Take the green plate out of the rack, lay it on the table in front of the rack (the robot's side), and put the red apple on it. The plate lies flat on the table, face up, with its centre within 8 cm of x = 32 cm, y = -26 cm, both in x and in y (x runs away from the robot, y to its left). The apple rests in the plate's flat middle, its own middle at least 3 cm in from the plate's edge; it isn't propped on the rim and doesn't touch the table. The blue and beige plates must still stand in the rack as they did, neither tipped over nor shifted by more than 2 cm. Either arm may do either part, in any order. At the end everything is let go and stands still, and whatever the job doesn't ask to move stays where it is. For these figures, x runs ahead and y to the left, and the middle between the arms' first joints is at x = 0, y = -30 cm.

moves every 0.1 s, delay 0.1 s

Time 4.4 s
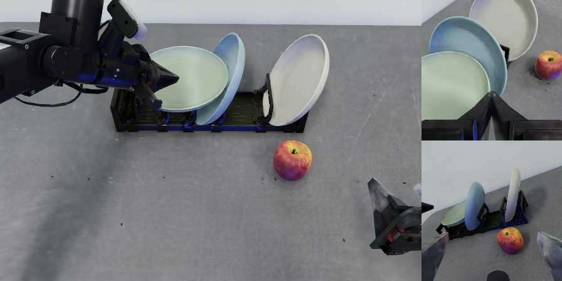C551 R558605316467513593585547523091 L486610370570557544551504414000

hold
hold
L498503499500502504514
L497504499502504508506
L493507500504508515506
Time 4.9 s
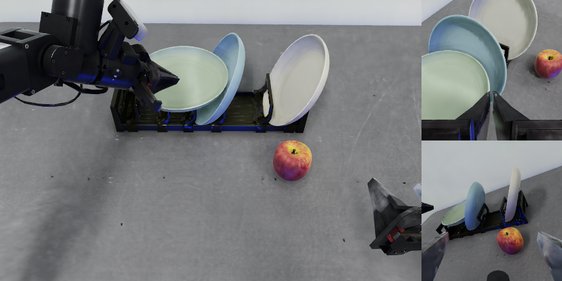C551 R558605316467513593585547523091 L486611370569558544550505414005

L491510501506510520500
L490513500507512524509
L490514499508514525507
L489513499508514526511
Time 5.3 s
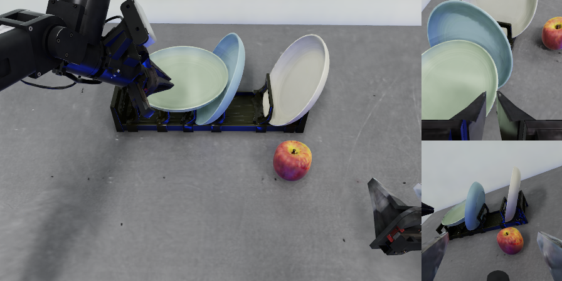C551 R558605316467513593585547523091 L483614371559570541536523410012

L489513499508514526507
L489513500507514526510
L489513500507514526507
L488513499507514526511
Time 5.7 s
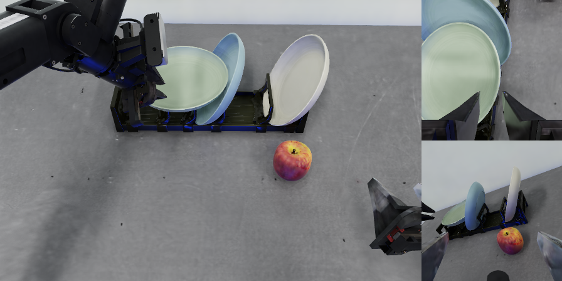C551 R558605316467513593585547523091 L479618371542581541510540409024

L488512500508514526508
L489511501507513524509
L490509501506512521506
L493507500504508515505
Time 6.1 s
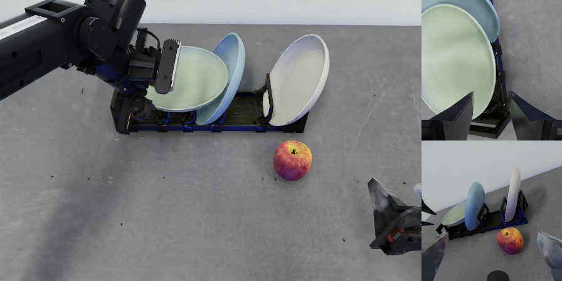C551 R558605316467513593585547523091 L475622371523587544481548415036

L495505499502506510500
L498504498500503505500
L499503499
L500503498
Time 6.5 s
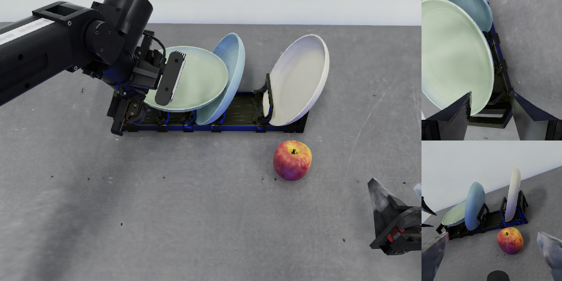C551 R558605316467513593585547523091 L473623372516587546470549418039

L500503498
L500503498
L500502498
hold
hold
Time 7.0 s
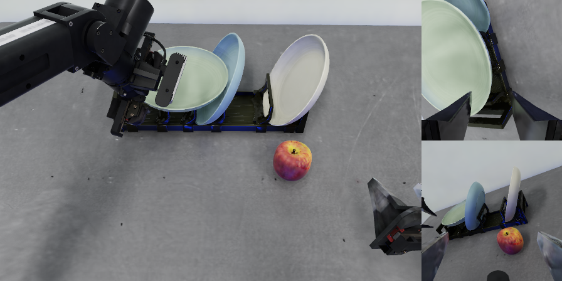C551 R558605316467513593585547523091 L473624371516588545470548418039

hold
hold
L502510506500500500491
L504519512500500500491
L506524515501500500487
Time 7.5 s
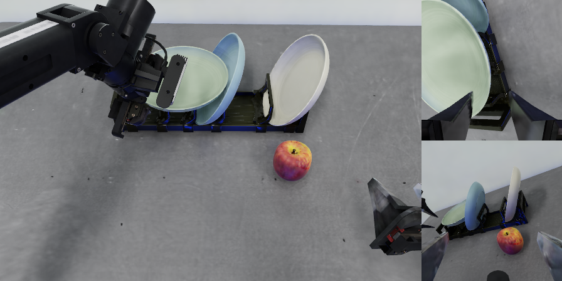C551 R558605316467513593585547523091 L474626372516588545469547417034

L505522515501500500492
L504518512501500500492
L503514510501500500495
L501506507502500499477
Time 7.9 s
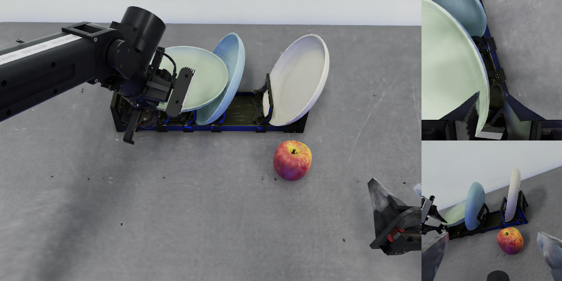C551 R558605316467513593585547523091 L476635376515588544469547417022

L500502504501500500479
L499500502501500500492
hold
hold
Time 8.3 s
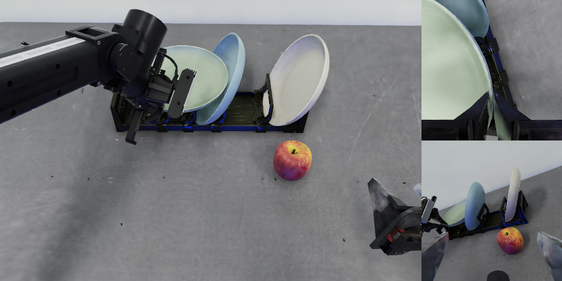C551 R558605316467513593585547523091 L476636377516588545469548418004

hold
L494490499
L490481497
L482473492
L480468490
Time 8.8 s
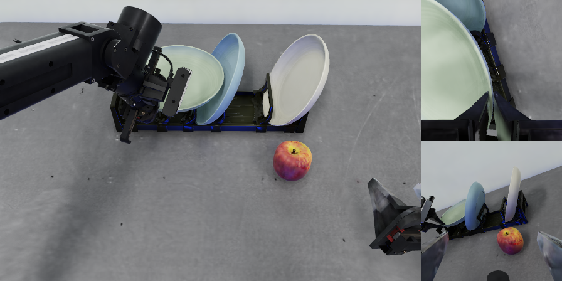C551 R558605316467513593585547523091 L473633376515589544469546417004

L488477493
L496490495
L502498497
L503497498
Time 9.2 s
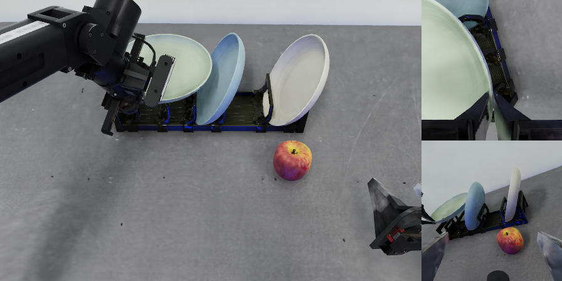C551 R558605316467513593585547523091 L468627374514588545469547418004

L503497499
L503497499
L503496500
L502497500
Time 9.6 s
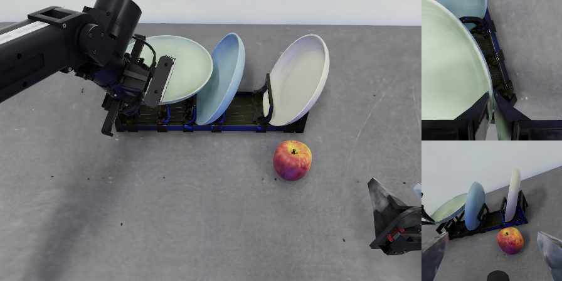C551 R558605316467513593585547523091 L469627374515588545469547418004

L501498501
L500498501
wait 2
R497505505497498496500 L499499487
R495509511495496493500 L498499473
R491515520492492487500 L496499456
